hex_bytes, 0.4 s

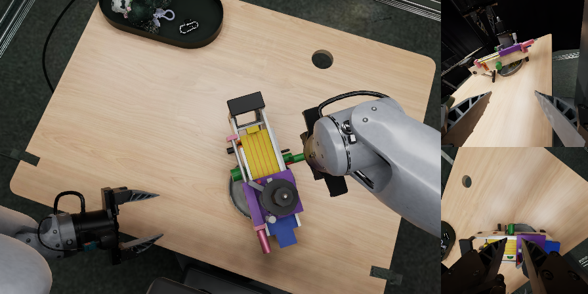R 158 768 211, -5 99 15, 30 16 -94, 25. L -126 874 125, 88 39 28, 8 46 -88, 77. Camera 937, 0 96 29, 100 0 0

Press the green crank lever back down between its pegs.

80A7F37E5800800800B1C800800800800800800000
